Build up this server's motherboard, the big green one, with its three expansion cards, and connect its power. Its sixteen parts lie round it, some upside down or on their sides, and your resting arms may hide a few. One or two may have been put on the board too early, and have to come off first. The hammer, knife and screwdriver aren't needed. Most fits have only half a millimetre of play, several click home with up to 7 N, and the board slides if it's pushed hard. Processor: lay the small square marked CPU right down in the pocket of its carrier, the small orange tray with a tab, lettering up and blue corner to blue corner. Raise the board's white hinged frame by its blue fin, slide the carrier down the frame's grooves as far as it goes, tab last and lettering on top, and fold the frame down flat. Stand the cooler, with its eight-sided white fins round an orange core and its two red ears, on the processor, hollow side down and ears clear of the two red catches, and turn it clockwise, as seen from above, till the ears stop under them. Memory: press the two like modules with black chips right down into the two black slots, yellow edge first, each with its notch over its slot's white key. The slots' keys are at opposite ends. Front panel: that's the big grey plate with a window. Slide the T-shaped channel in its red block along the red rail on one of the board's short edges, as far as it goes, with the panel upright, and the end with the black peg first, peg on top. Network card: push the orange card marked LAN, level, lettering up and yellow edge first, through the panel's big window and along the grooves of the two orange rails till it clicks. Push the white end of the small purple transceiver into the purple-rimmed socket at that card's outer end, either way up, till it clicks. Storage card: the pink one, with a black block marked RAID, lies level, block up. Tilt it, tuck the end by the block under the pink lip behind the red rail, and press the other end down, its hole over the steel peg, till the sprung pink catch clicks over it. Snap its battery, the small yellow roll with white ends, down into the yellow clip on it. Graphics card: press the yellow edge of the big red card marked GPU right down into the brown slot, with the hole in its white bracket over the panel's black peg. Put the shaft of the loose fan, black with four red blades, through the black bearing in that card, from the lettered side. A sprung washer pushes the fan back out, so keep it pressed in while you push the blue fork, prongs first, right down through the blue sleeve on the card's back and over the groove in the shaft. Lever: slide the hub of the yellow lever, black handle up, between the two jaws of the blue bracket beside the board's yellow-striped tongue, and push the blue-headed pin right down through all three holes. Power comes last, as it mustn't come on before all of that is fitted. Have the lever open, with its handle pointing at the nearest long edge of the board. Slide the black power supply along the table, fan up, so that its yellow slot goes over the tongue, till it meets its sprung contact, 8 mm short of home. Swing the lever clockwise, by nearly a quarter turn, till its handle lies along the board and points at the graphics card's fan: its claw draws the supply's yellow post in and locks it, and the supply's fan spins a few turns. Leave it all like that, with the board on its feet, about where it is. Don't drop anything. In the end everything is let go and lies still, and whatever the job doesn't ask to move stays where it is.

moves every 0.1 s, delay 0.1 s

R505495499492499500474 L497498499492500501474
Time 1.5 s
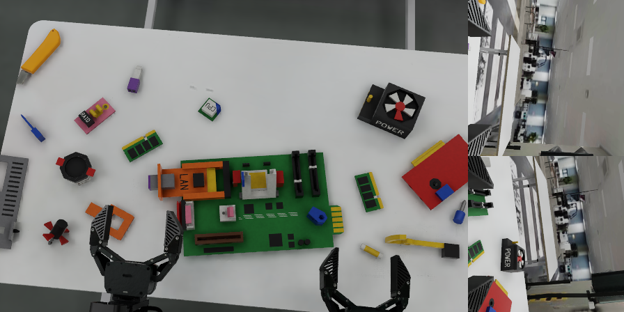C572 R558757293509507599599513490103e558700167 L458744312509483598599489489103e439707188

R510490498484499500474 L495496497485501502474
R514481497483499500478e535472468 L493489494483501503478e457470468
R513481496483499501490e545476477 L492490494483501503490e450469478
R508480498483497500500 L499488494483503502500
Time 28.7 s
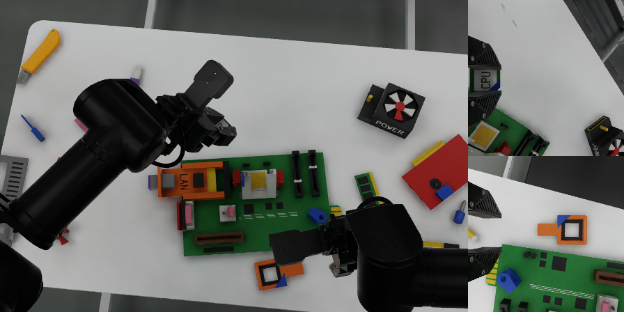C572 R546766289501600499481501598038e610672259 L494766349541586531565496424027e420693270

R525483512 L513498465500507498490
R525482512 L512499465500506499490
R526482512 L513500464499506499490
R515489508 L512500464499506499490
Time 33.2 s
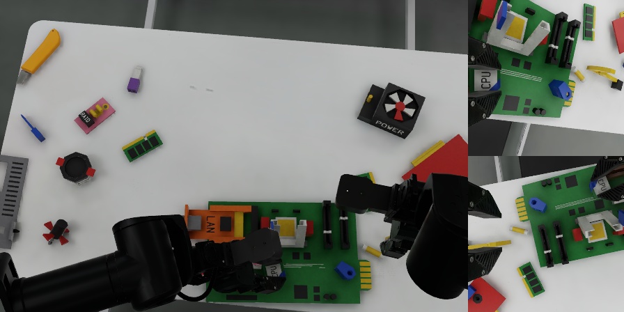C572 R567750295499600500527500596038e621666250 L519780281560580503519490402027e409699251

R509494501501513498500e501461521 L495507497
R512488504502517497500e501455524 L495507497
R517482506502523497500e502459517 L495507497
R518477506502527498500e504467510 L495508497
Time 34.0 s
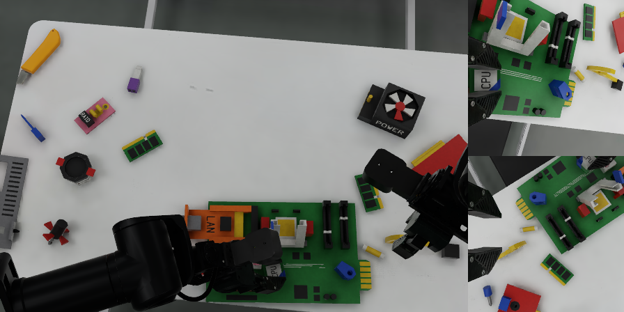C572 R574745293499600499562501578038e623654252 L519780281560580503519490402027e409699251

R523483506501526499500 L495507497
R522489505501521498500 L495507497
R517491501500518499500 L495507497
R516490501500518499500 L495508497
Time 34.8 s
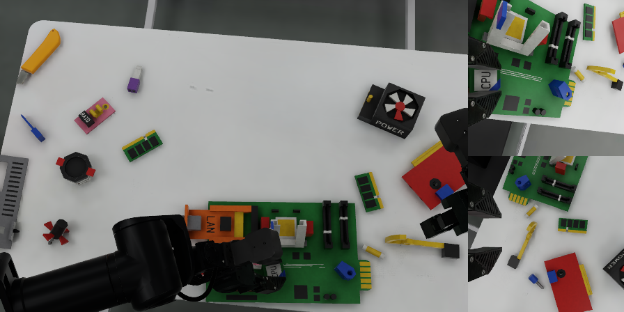C572 R585734295500600500596500529038e630645243 L519780281560580503519490402027e409699251

R515491500500518500500 L495507497
R515490500500518499500 L495507497
R514490499500518499500 L495507497
R514491499500518499500 L495507497
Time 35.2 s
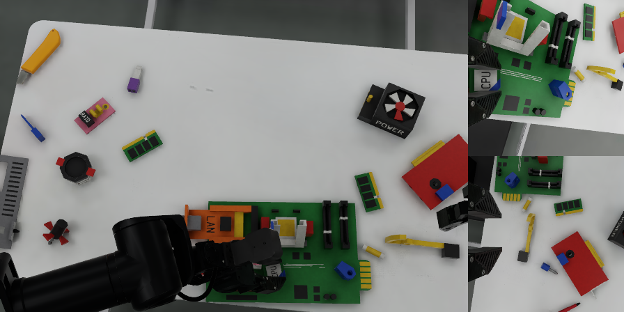C572 R591730296500600500600500503038e633643237 L519780281560580503519490402027e409699251

R509495499500510500500 L495507497
R503499499 L495507497
L495507497
L495507497
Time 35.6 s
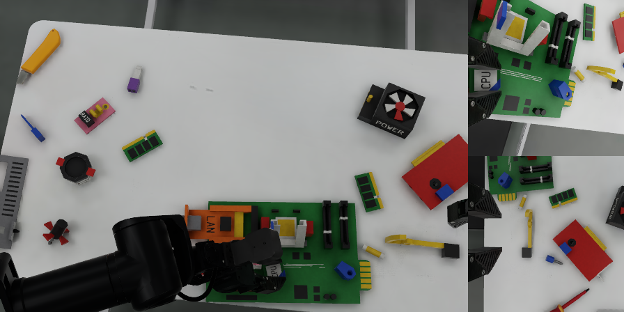C572 R593728296500600500600500490038e634642234 L519780281560580503519490402027e409699251

L495507497
L495507497
L495507497
L495507497
R491512500500500500484 L494497497
R481523502500499500484 L492487497
R477526499499498500487 L494481499
R478525500499498500495 L495472502
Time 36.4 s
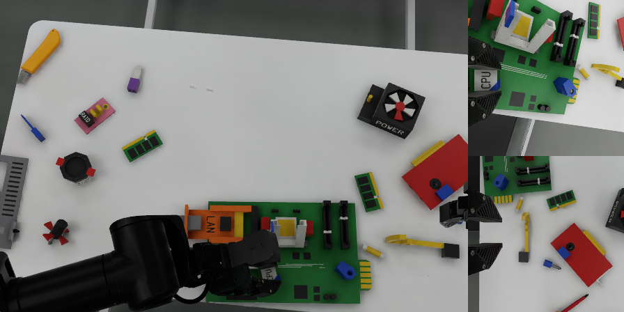C572 R589733297500600501600500491026e633644236 L517778280558581502519489402027e408698251

R477526501 L490467502
R476527500 L488465504
R477527499499498500500 L480474507
R476527500 L471483510
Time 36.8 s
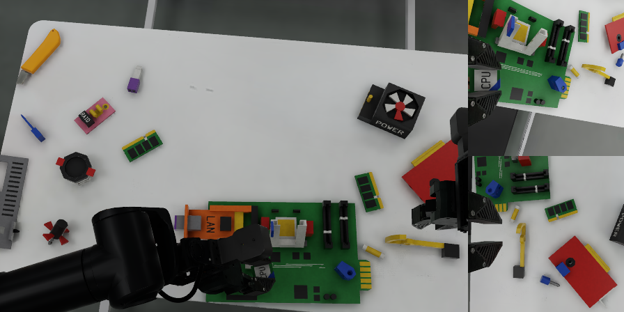C572 R581743298500600501600500492023e630648242 L513766280558581502519489402027e402694251

R477527501 L467489511
R478527501499499500500 L468491510
R478527500 L466493510
R478527500499498500500 L465495511
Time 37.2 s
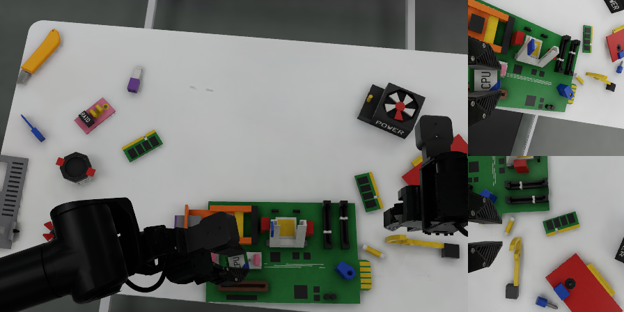C572 R572754299500600501600500494023e625654249 L500761284559581502519489402027e392685249

R478527500 L465495511
R479526501e485522511 L466495510
R480524501499499500500e486521509 L467497510
R486517500 L477499507
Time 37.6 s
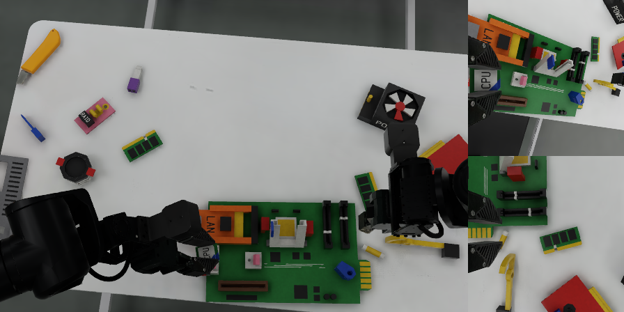C572 R564764300500600500600500496023e620660254 L486759287559581502518490402027e384674246

R488514501 L489500504
R489513502 L498500501
R489513500500499500500
R492511499
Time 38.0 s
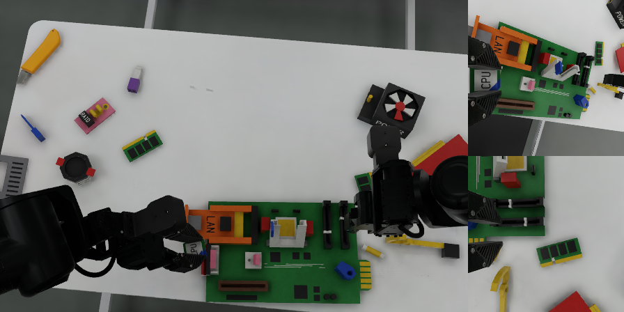C572 R559769301500600500600500497023e616664257 L482758289558581503519490402027e382671245

R493509499
R493508500
R494507500
R494507499
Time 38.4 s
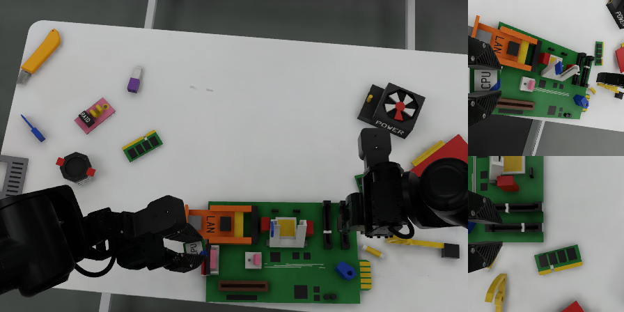C572 R556772301500600500600500498023e614666259 L482758289558581503519490402027e382671245

R495507499
R496506499
R498504499
R498502499
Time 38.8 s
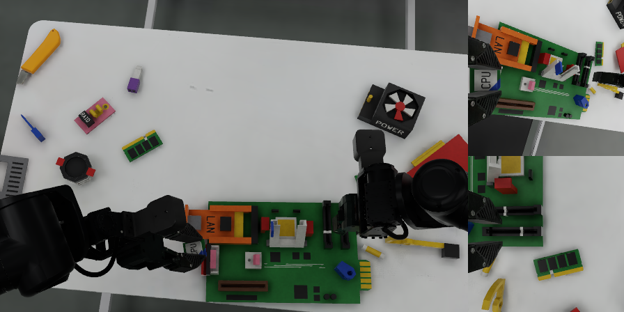C572 R555774301500600500600500498023e612668260 L482758289558581503519490402027e382671245

hold
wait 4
R500515500
R500530500
R500527497
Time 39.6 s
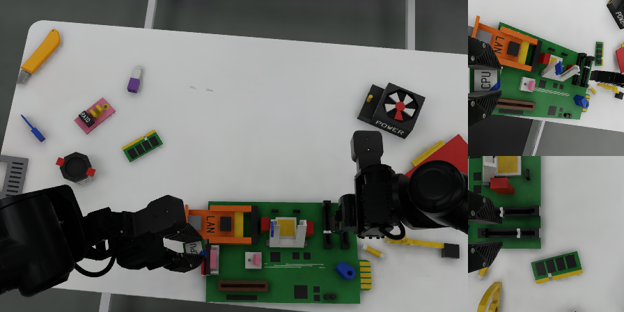C572 R554778302500600501600500498023e611669260 L482758289558581503519490402027e382671245

R500517497
R500513500
R500508500
R500503499
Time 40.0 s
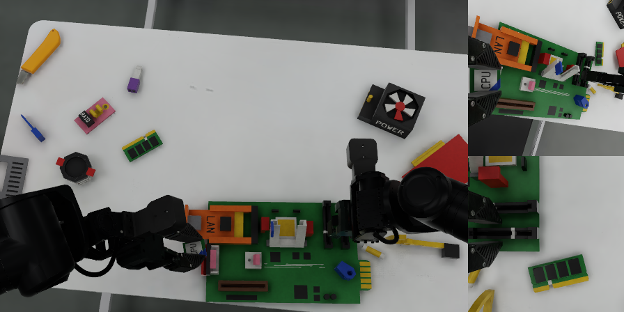C572 R554785301500600500600500498023e608672261 L482758289558581503519490402027e382671245

R500500500500499500483
R500500500500499500483
R500500500500500501488
R500500501500500501492
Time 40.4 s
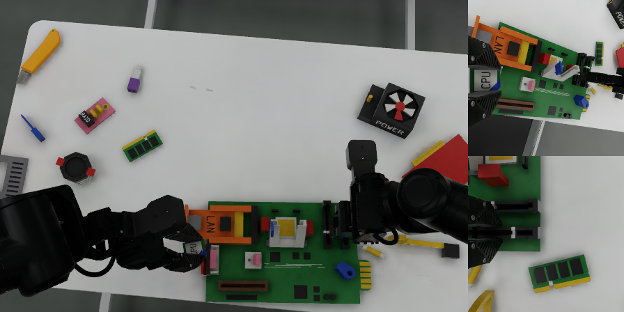C572 R554786301500600500600500498015e608673261 L482758289558581503519490402027e382671245

R499500501500500500492
R500500501500500500492
R498500505
R496500508
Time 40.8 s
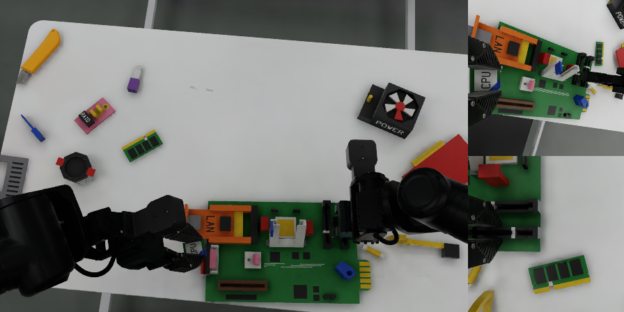C572 R554786301500600500600500498015e608673261 L482758289558581503519490402027e382671245

R495500511501499500490
R495500512
R495500512
R495500512500499500490
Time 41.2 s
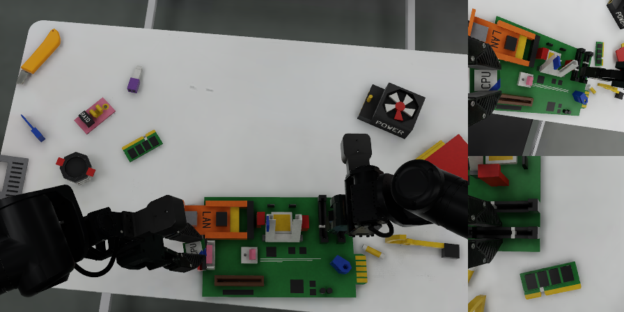C572 R552786304500600500600500499015e605673263 L482758289558581503519490402027e382671245

R495499512
R495499512
R496500511501499500490
R496500512
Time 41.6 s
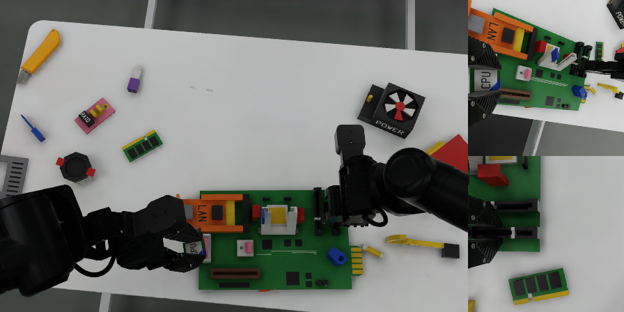C572 R550786308500600499600500500015e601673266 L482758289558581503519490402027e382671245

R495499512
R495499512500499500490
R495499512
R495499512
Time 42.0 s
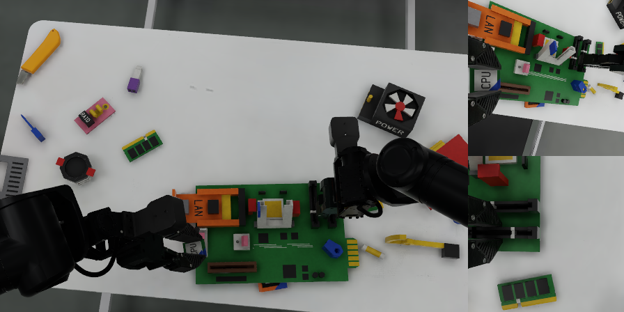C572 R548786312500600500600500502015e597673269 L482758289558581503519490402027e382671245

R496499512500499500490
R495499512
R495499512e489503504
R495499512501499500490e490503503
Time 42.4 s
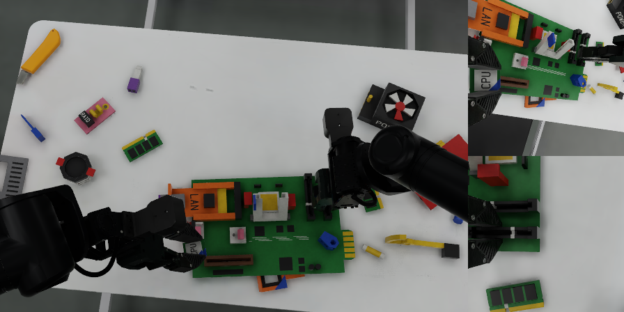C572 R546786316500600499600500503015e593673271 L482758289558581503519490402027e382671245

R495499512
R494499512
R495499512500499500490
R495499512
